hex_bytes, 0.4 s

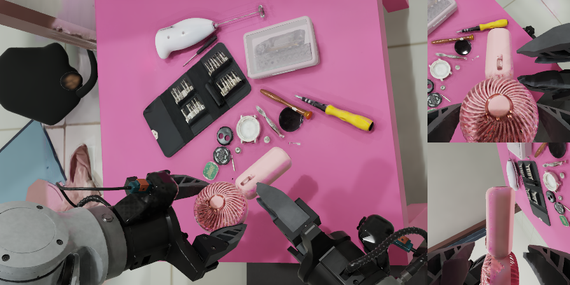R -234 541 -52, -77 16 62, -18 88 -45, 54. L -290 523 -60, 31 94 14, 76 -15 -64, 68. Camera 701, -50 87 4, 87 50 0

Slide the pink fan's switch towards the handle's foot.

80D80397881080280F6B2800800800800800800A73
